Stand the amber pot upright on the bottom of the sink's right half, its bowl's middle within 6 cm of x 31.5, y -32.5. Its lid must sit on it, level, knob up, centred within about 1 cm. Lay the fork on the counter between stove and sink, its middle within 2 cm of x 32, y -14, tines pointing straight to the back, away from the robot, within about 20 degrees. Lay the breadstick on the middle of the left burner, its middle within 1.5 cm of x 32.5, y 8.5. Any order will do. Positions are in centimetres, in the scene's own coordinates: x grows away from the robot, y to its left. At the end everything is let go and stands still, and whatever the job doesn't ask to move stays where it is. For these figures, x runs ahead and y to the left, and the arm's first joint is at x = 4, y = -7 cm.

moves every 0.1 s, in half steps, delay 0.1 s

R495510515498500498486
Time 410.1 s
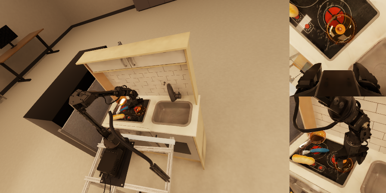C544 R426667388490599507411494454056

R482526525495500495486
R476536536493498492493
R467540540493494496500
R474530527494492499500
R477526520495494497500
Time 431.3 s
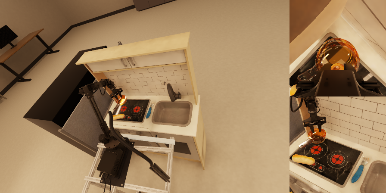C544 R381679434500600499410500456023

R495508503
R497508503
R497508503
R497504503
hold
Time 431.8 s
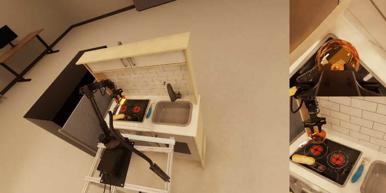C544 R381680434500600500411500455023

hold
hold
hold
R500502500500498502518
R500500500502500502518
R500498500502500500513
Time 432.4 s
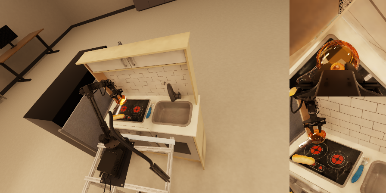C544 R381680435500600500411500455032

hold
hold
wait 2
R498486500500510500500
R498472498500520500500
R497472487498530500500
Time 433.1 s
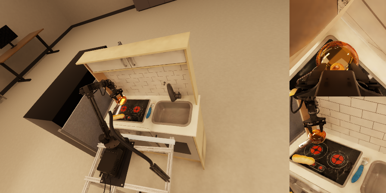C544 R381679435500600501409501458039

R490470479500534500500
R485478472500534500500
R484486468498534500500
R482490468498534500500
R482492470500536500500
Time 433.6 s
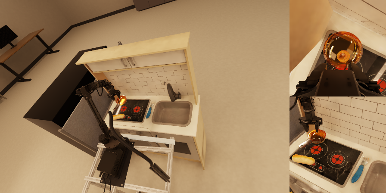C544 R378675429500600499400500493039

R484496470502536500500
R482498470502534500500
R482504470500534500500
R483506472500534500500
R489506483500518500500
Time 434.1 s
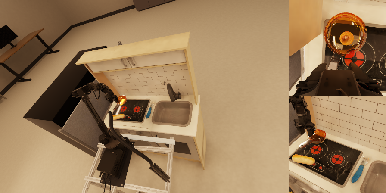C544 R374676422500600500404500526039

R494508491500516500500
R494512491502524500500
R496516489500522500500
R496510491498512500500
R499510496498510500500
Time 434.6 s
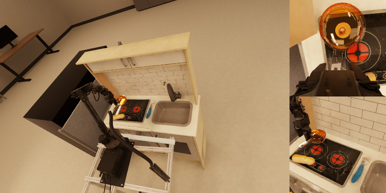C544 R373678421500600502408499540039

R501514496500516500500
R498518498500518500500
R501520494496518499500
R501516494496514499500
R501510496498506500500
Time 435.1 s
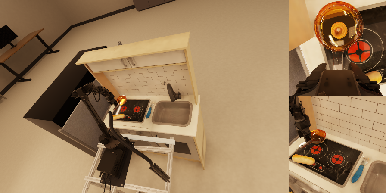C544 R373680421500600502414499551039

R501506496
R501504496
R499504496
R500504498
R501504496
R500502498
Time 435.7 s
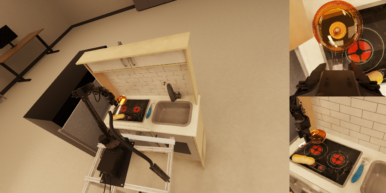C544 R373681421500600502415499552039

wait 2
R502518502
R503534507
R503538505
R503534503
R503518503500500500461
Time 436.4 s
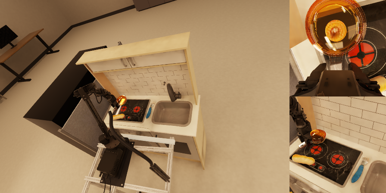C544 R373688420501600500415500552039

R501506504500500500461
R501498506502500500477
R501496506502500502480
R501496506502500500480
R499498506502500500480
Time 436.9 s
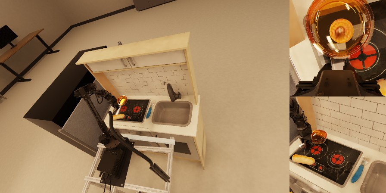C544 R373689420501600500414501552021

R499482504
R500466502
R500456502
R500446502
R500462502
R500482502
R502492502
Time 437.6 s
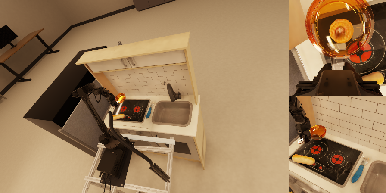C544 R373682420500600500415500552021

R502492500
R502492500
R500494500
R500496500
R500496500
hold
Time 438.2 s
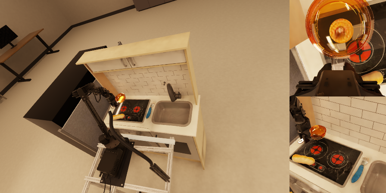C544 R373682420500600500415500552021

hold
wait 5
R522502492500510500490
R540500486500522500490
R555500481500526500490
R569502482502528500490
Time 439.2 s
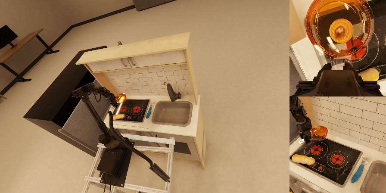C544 R377681418500600499419501559021

R573500483502530500490
R572502480502530500490
R571502482502530500490
R572502480502530500490
R572502479502530500490
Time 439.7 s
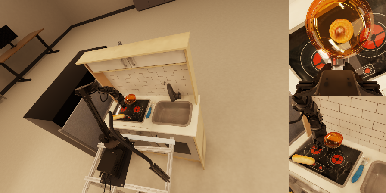C544 R394682412500600499434501575021

R574502479502532500490
R572502479502532500490
R572502480502530500490
R572502479502530500490
R572504477502530500490
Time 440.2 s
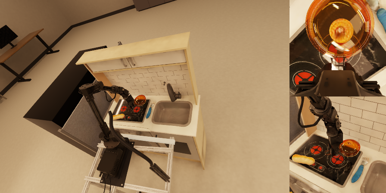C544 R410682407500600499451501587021

R572504477502532500490
R571504476502530500490
R571504476502530500490
R571504476502530500490
R572504477502528500490
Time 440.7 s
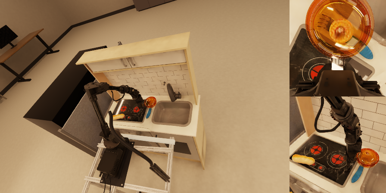C544 R426682402500600499474501597021

R571504476500528500490
R573506475500530500490
R572506477502528500490
R569510472500530502490
R568510469498530502490
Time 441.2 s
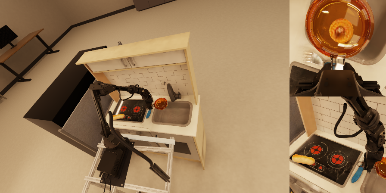C544 R445682396502600502499498600021

R567516471498528502490
R567522473500528502490
R559538474500530502490
R552548474500530502490
R537562479497524503490
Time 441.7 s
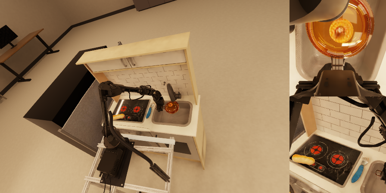C544 R460687390501600500520500598021

R527564487500516502490
R514548493500510500490
R503542495500506502490
R502540498
R502538498
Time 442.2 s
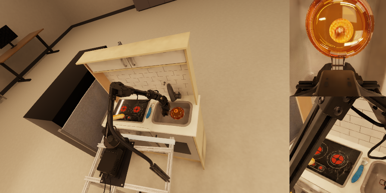C544 R464698389500600500527500596021

R502532498
R502526498
R500522500
R500522500
R500522500
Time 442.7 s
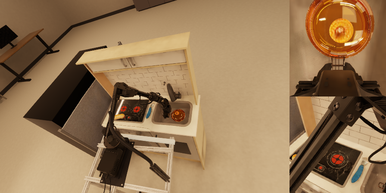C544 R464703389500600500528501596021

R502522500
R502518498
R500514500
R500510500
R502506500
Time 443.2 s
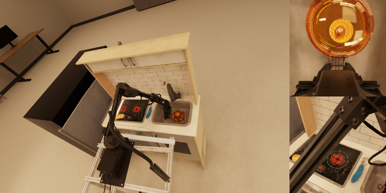C544 R464705389499600499528501596021

R502506500
R502506498
R500506498
hold
hold
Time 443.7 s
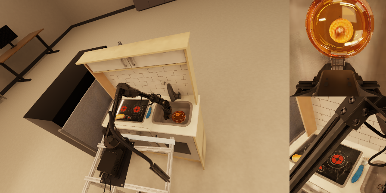C544 R464706389500600500529500596021

hold
R500500500500500500519
R498500500500500500519
R500500500500500500514
hold
hold
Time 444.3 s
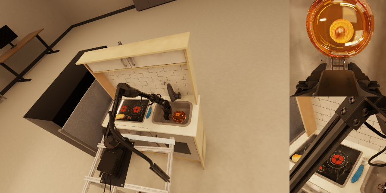C544 R464706389500600500529500596038

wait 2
R498480500
R500458500
R500440500500500500516
R502424502500498498516
R500422500500496498508
R500422500
